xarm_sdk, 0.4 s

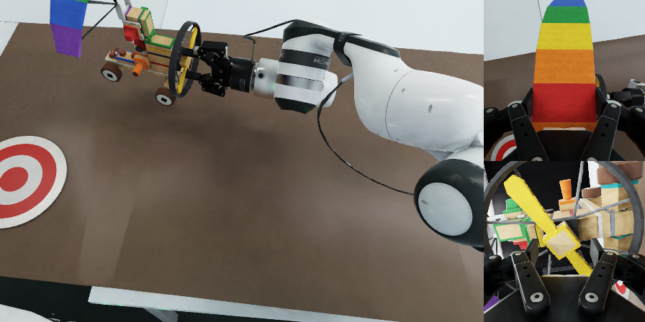R 619 207 189, 15 99 1, -15 4 -99, 64. L 655 325 467, 50 -9 -86, -18 -98 1, 75. Camera -7 8 859, 49 6 -87, 10 -99 -1
right.set_servo_cartesian([619.2, 207.1, 189.5, -89.1, 8.6, -8.5])
right.set_gripper_position(617)
left.set_servo_cartesian([654.8, 324.9, 466.9, 179.6, -30.4, -10.0])
left.set_gripper_position(724)

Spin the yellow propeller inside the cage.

right.set_servo_cartesian([626.6, 212.8, 189.4, -88.2, 8.5, -10.0])
right.set_gripper_position(620)
left.set_servo_cartesian([654.7, 324.9, 467.0, 179.6, -30.4, -10.1])
left.set_gripper_position(332)
